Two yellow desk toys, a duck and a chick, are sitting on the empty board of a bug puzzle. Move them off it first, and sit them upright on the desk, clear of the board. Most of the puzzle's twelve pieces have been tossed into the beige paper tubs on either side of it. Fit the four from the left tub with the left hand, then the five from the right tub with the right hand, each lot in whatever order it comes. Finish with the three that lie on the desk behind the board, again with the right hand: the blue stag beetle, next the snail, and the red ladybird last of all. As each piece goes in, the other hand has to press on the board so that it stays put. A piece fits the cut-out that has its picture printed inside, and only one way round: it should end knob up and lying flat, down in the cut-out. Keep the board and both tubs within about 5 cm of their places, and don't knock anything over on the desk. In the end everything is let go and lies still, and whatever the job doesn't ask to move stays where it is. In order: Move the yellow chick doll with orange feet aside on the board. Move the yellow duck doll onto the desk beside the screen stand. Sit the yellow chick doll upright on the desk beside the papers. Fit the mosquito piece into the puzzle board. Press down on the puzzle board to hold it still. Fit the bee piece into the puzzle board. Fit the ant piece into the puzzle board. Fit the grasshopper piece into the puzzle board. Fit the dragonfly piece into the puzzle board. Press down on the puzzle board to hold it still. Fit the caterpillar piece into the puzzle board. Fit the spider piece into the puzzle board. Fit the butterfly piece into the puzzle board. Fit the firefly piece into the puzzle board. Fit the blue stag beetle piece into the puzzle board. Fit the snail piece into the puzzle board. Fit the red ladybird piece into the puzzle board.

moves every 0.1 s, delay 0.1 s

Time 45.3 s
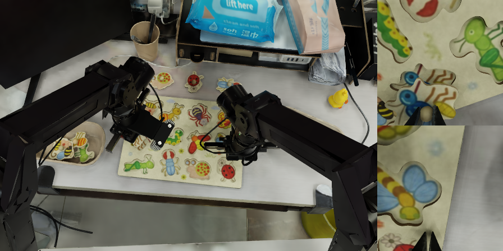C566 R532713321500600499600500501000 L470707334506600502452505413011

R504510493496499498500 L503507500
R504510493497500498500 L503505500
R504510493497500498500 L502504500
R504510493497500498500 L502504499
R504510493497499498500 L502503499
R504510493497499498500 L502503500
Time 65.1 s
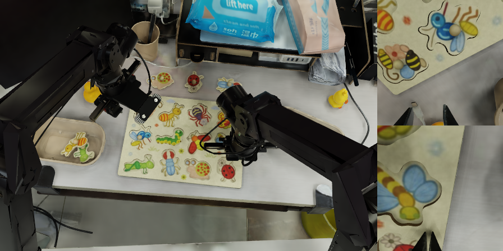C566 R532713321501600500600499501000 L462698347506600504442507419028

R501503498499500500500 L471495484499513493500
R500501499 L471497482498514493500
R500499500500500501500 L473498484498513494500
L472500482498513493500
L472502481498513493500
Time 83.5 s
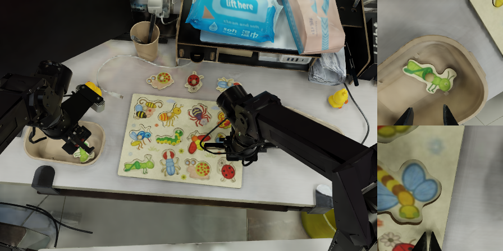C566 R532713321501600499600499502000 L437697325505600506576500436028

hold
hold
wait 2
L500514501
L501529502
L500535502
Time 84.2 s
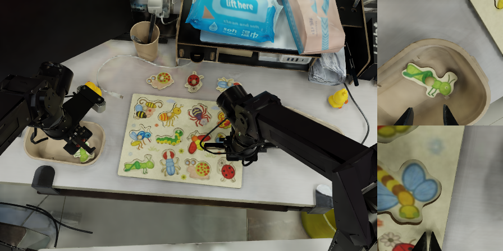C566 R532713321501600499600499502000 L437701325505600506576500436028

L501529504
L501523504
L501514502
L500506501
L500502500
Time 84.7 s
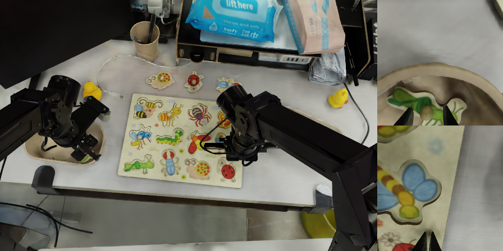C566 R532713321501600499600499502000 L438712326505600506576500436028

L500502499
L500501498500499501492
L500501498500499501492
L500500498500500501476
L499499500500500501479
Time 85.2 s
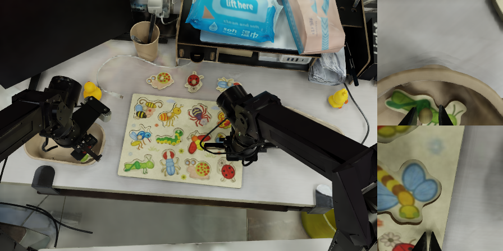C566 R532713321501600499600499502000 L438712326505600506577500436016

L499499500500500501490
L499499500500500501490
L499492500500500500490
L500486500
L500479500
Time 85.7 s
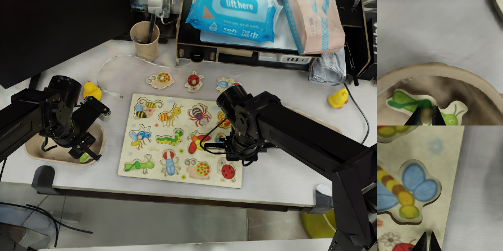C566 R532713321501600499600499502000 L438711326505600506576500436011

L500475499
L500468498
L500464497
L500477497
L500492497
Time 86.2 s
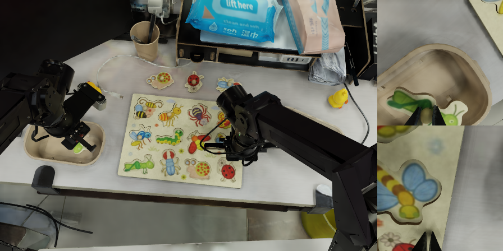C566 R532713321501600499600499502000 L438697327505600507576501436011

L500501497
hold
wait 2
L501500500498476498490
L501500500497453496490
L501500500496439495490
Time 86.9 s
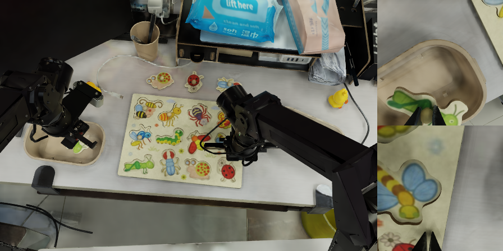C566 R532713321501600499600499502000 L437696326505600506586499450011

L501500500496436495490
L514496496496451497490
L528493493497467498490
L524494494498482499490
L523494493497484500490
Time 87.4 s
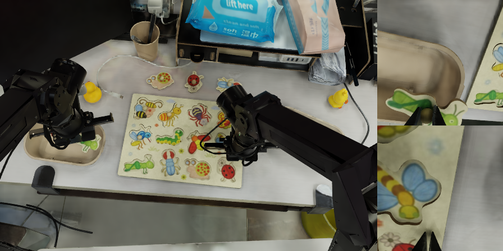C566 R532713321501600499600499502000 L444695324506600505598493519011

L528493492497482501490
L523495493497486500490
L522497492497484501490
L528498491497482501490
L523499493498487501490
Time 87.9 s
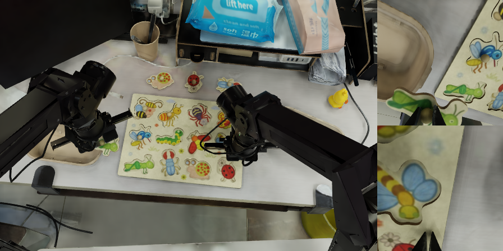C566 R532713321501600499600499502000 L456692321505600502591495541011

L521506494498486501490
L525512493497483501490
L524511494498486501490
R501502498 L518516498499488500490
R502503497 L514520499500491500490
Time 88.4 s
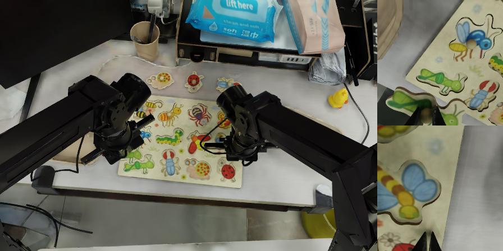C566 R532713321501600499600499502000 L467696317503600498580498559011

R502504497499500499500 L512522498499493500490
R502505496 L510518498500494501490
R502505496 L507513500500495500490
R503506495497500499500 L504511500
R503507495497500499500 L501510500
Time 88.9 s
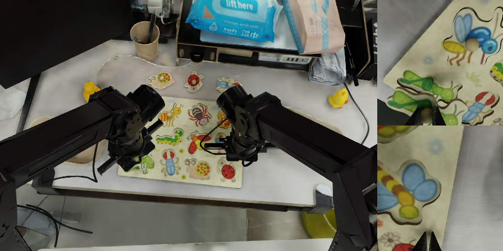C566 R532713321501600500600499502000 L472704316503600498575499567011

R503507494497500499500 L501510500
R503508493497500499500 L501509500
R504509493496500498500 L501509500
R504510493496500498500 L501509499
R505510492496500498500 L501509499500499501490
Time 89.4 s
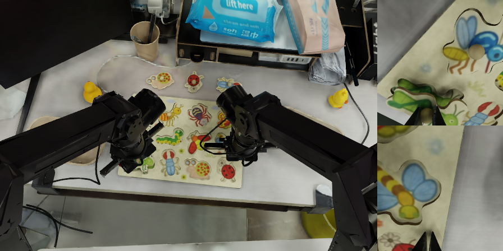C566 R532713321501600500600499502000 L472708316503600498574499567011

R504510492497500498500 L501505500
R504510492497500499500 L500502500
R504510493497500499500
R504510492496500498500
R504510492496500498500
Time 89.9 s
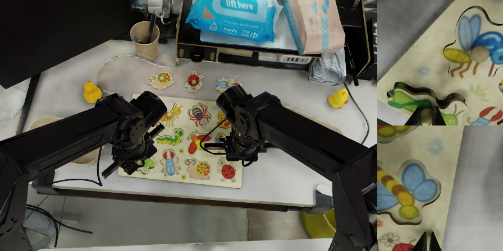C566 R532713321501600500600499502000 L473710315503600497574500568011

R504510492496500498500
R504510492496500498500
R504510492496500499500
R504510492497500499500
R504510492497500499500
R504510492496500498500
R504510492496500498500
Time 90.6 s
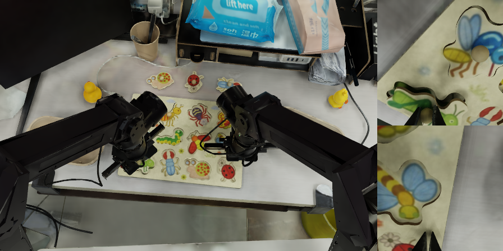C566 R532713321501600500600499502000 L473710315503600497573500568011

R504510492496500498500
R504510492496500498500
R504510492496500499500
R504510492496500499500
R504510492497500499500
R504510492497500499500 L500503499
R504510492496500498500 L500505498
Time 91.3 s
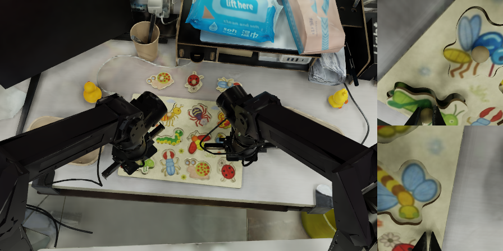C566 R532713321501600500600499502000 L473710315503600498573500568011

R504510492496500498500 L498504501
R504510492496500498500 L497502504
R504510492496500498500 L497501504
R504510492496500498500 L498501503
R504510492497500499500 L498502502500501500509
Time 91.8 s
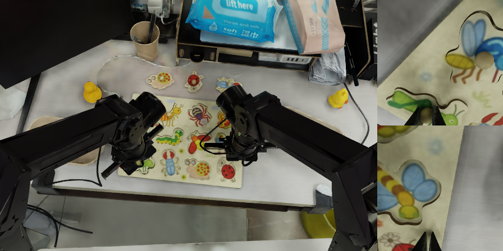C566 R532713321501600499600499502000 L472711316503600497573500568011

R504510492497500499500 L499503502
R504510493496500498500 L499504500
R504510492496500498500 L499506498
R504510492496500498500 L499505498500501501500
R504510493497500499500 L498503499
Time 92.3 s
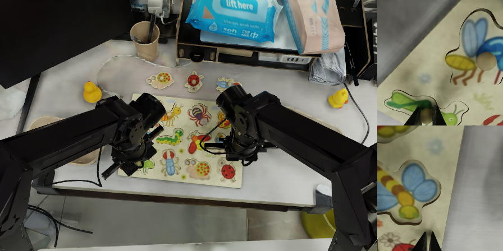C566 R532713321501600499600499502000 L472712316503600497574499568012

R504510492497500499500 L499501499500500501514
R504510492497500499500 L501500500
R504510492496500498500 L500500499500500500496
R504510492496500498500 L499500498499500500490
R504510492496500498500 L499500499499500500495
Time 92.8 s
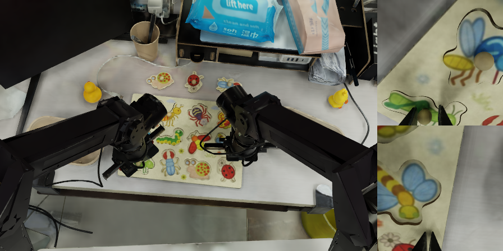C566 R532713321501600500600499502000 L473713316503600498574500567018

R504510492496500498500
R504510492496500498500
R504510492497500499500
R504510492497500499500
R504510492496500498500
